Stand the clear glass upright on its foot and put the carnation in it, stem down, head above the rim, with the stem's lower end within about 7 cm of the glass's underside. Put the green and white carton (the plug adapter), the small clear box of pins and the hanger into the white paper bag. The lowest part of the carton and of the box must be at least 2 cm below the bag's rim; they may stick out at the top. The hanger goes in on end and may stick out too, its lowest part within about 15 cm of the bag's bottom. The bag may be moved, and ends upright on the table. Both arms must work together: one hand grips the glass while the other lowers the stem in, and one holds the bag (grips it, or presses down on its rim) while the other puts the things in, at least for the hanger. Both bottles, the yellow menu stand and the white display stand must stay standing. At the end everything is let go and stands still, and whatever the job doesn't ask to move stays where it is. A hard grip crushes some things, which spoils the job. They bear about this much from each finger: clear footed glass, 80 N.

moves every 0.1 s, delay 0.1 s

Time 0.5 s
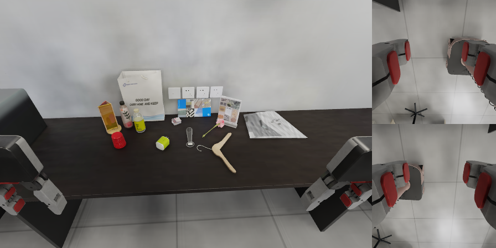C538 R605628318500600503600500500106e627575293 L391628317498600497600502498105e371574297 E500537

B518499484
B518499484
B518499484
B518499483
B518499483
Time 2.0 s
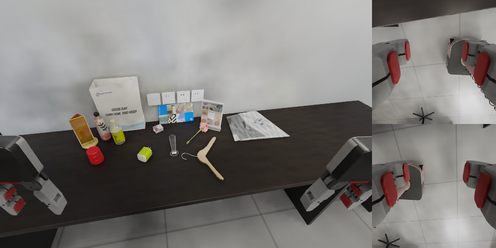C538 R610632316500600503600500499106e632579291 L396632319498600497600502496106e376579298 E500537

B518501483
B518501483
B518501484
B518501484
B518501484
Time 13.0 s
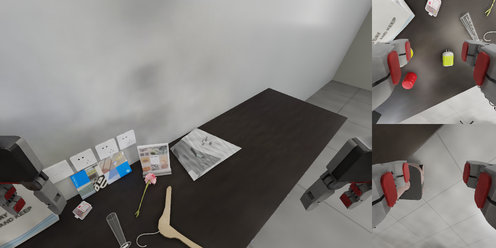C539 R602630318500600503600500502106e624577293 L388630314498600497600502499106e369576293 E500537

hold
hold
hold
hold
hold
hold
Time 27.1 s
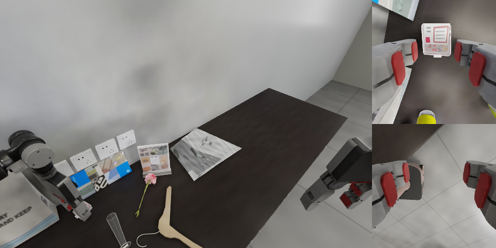C539 R602630318500600503600500502106e624577293 L382691341500600500588500453073e362591284 E500537

hold
hold
hold
hold
hold
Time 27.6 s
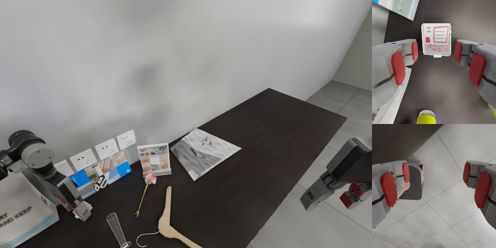C539 R602630318500600503600500502106e624577293 L382691341500600500588500453078e362591284 E500537

hold
hold
hold
hold
hold
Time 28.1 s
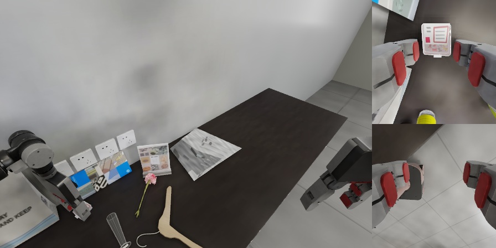C539 R602630318500600503600500502106e624577293 L382691341500600500588500453077e362591284 E500537

hold
hold
L500501500
hold
L500501500
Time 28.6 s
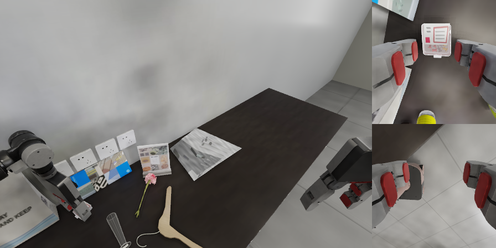C539 R602630318500600503600500502106e624577293 L382691341500600500588500453073e362591284 E500537

hold
L500502500
L500502500
hold
L500501500
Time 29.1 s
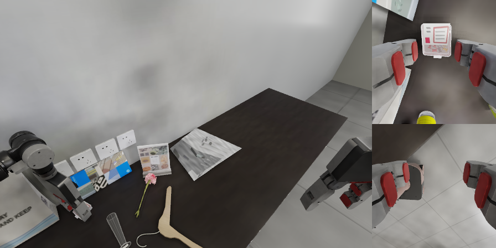C539 R602630318500600503600500502106e624577293 L382691341500600500588500453078e362591284 E500537

L500502500
L500502500500500499505
hold
L499501500
L500502500500500500505
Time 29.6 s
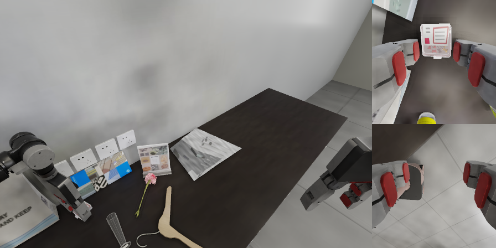C539 R602630318500600503600500502106e624577293 L382692341500600500588500453078e362591284 E500537

hold
L500502500
hold
hold
L500501500
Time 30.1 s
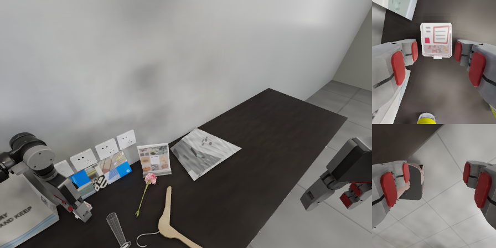C539 R602630318500600503600500502106e624577293 L382693341500600500588500453073e362592284 E500537

L500502500
L500502500
hold
L500501500500500500505
L500502500
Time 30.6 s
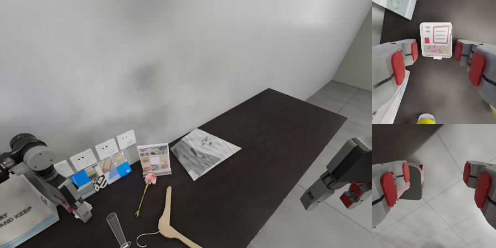C539 R602630318500600503600500502106e624577293 L382694340500600500588500453077e362592284 E500537

L500502500
L500502500500500500505
hold
L500501500
L500500500
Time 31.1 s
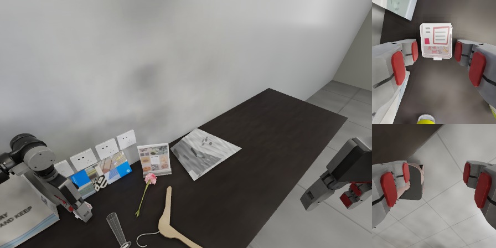C539 R602630318500600503600500502106e624577293 L382694341501600501588500453075e362592284 E500537

L500500500
hold
L500501500500500500505
hold
hold
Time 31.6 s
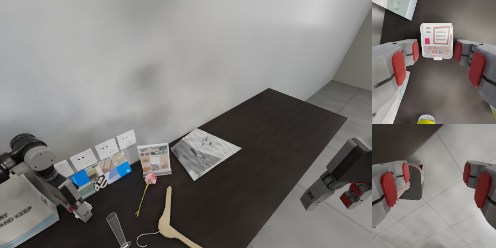C539 R602630318500600503600500502106e624577293 L382694341501600500588500453076e362592284 E500537

L500500500500500500472
L500500500500500500472
hold
L500500500500500500510
hold
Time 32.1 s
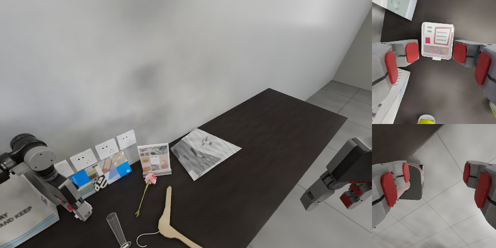C539 R602630318500600503600500502106e624577293 L382694341501600501588500453047e362592284 E500537

hold
hold
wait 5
L500481500
L500463500
L500457502
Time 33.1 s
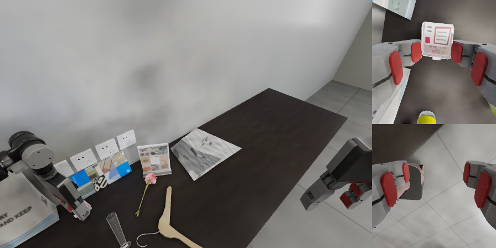C539 R602630318500600503600500502106e624577293 L382687340500600500588500452048e361589285 E500537

L501457502
L500456502
L500456502
L500475502
L501493502
